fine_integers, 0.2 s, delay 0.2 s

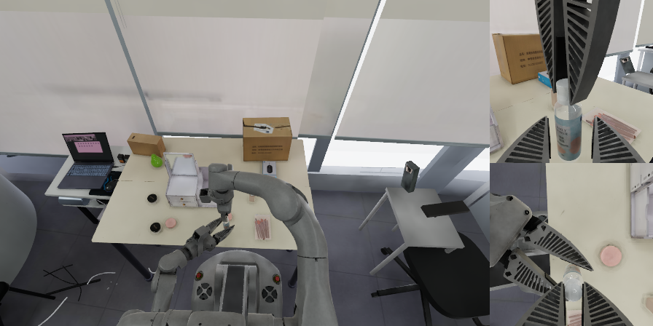R 486 43 193, 0 0 -100, 100 -4 0, 22. L 486 40 132, 73 -62 -30, -65 -76 0, 57. Camera -78 -66 1264, 64 2 -77, 3 -100 0
48631,4309,19327,-22630,-21767,14,2227,48610,4010,13217,21128,-7783,15473,5676

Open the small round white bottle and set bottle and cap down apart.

48626,4280,19333,-22629,-21773,16,1548,48843,4210,13177,21169,-7770,15461,4820
